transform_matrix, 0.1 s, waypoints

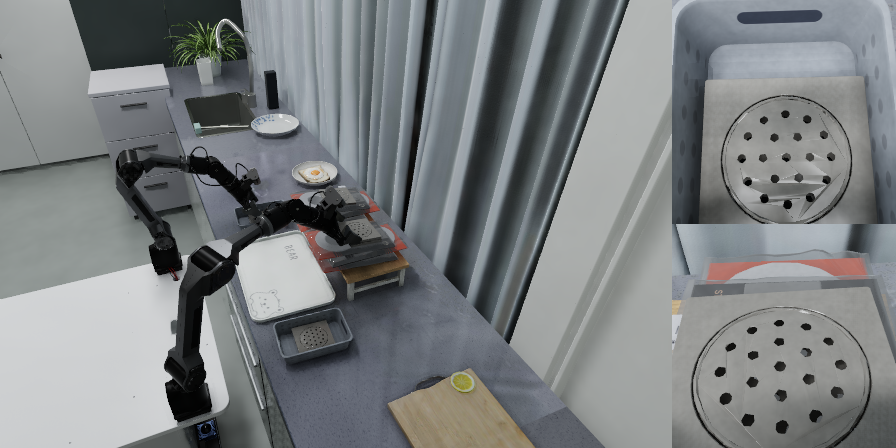R 515 -113 202, 83 3 -55, 3 -100 -2, 103. L 333 294 73, 56 -4 -83, -8 -100 0, 103. Camera 84 -1063 977, 31 75 -59, 92 -38 0
right matrix: 0.553 0.028 0.833 0.515 0.000 -0.999 0.033 -0.113 0.833 -0.018 -0.553 0.202; gripper: 0.103
left matrix: 0.826 -0.076 0.558 0.333 -0.062 -0.997 -0.044 0.294 0.560 0.002 -0.828 0.073; gripper: 0.103

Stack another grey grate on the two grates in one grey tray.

right matrix: 0.549 0.026 0.836 0.514 0.009 -1.000 0.025 -0.115 0.836 -0.006 -0.549 0.197; gripper: 0.104
left matrix: 0.829 -0.066 0.556 0.332 -0.052 -0.998 -0.040 0.294 0.557 0.004 -0.830 0.085; gripper: 0.104
